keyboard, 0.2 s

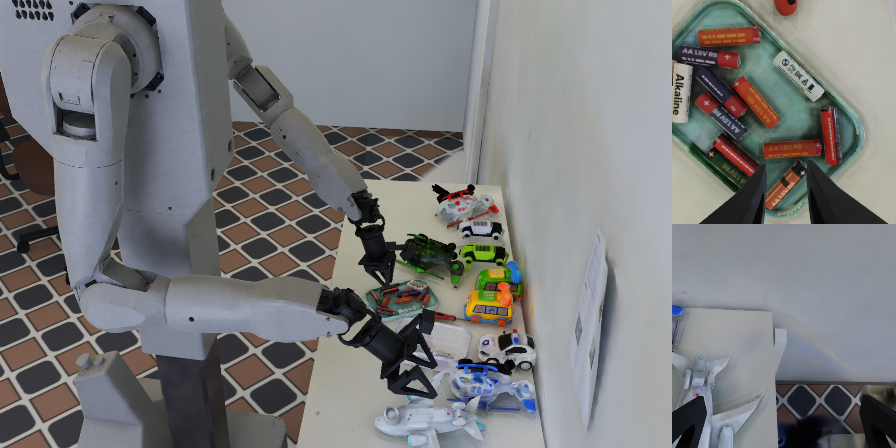R 176 1022 988, 78 59 -19, -13 -13 -98, 90. L 133 1229 1531, 31 94 -17, -44 -1 -90, 24. Base. Camera 1303, 0 56 83, 100 0 0

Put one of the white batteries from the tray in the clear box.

R> x1 L> d7 s4 q8
